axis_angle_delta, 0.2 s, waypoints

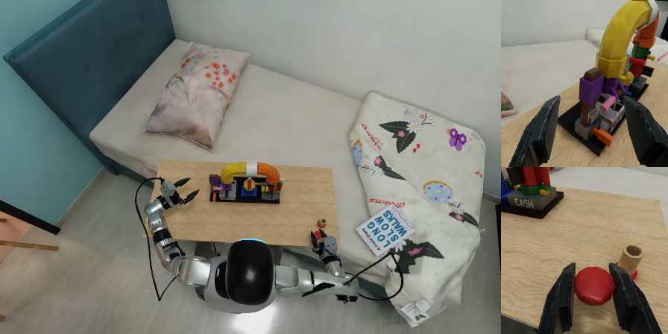R 209 -285 146, 93 30 -22, 31 -95 2, 32. L 329 221 264, 67 -74 0, -74 -67 0, 61. Camera -105 -14 1226, 48 1 -87, 6 -100 2

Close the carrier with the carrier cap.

right position: 3.8 -2.3 2.7; rotation: 0.02 0.08 -1.00 8.3; gripper: 0.0
left position: 0.0 0.0 0.0; rotation: -0.71 -0.70 0.09 0.1; gripper: 6.0
